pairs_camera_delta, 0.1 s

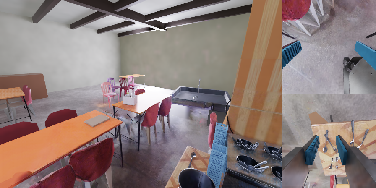R 792 603 71, 13 90 42, -77 -17 62, 30. L -415 677 409, 1 67 74, 100 1 -2, 92. Base. Head 0 15. Camera 797, 0 -96 -27

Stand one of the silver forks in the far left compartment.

R: position x=+0 y=+0 z=+0 rotation rx=+0.1 ry=+0.0 rz=+0.0 grip=-2 | L: position x=+0 y=+0 z=+0 grip=-1 | base forward=+9 left=+5 turn_left=+1.1
